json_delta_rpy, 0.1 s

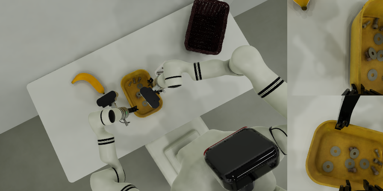R 367 13 87, 11 14 -98, 98 14 13, 32. L 318 158 49, -7 -29 -95, -8 -95 29, 9. Camera 273 122 1007, 9 -5 -99, -53 -85 0

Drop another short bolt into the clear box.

{"right": {"position": {"x": 3.0, "y": 3.2, "z": -16.0}, "rotation": {"roll": -0.4, "pitch": -0.2, "yaw": 1.7}}, "left": {"grip": 0.08}}
